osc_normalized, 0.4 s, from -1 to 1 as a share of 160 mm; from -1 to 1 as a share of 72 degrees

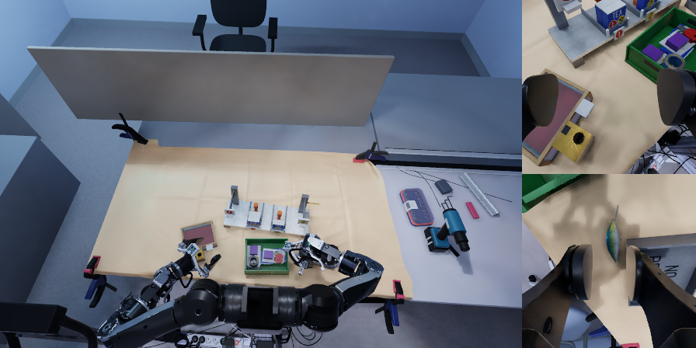R 237 -163 59, 2 3 -100, 94 -34 1, 29. L 233 206 163, 71 -63 -34, -66 -75 -1, 89. Camera -143 1 1255, 55 2 -83, 5 -100 1

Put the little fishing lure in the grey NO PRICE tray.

[-0.020, 0.068, -0.215, -0.002, 0.010, 0.006, 0.34, 0.000, 0.000, 0.000, 0.000, 0.000, 0.000, -1.00]
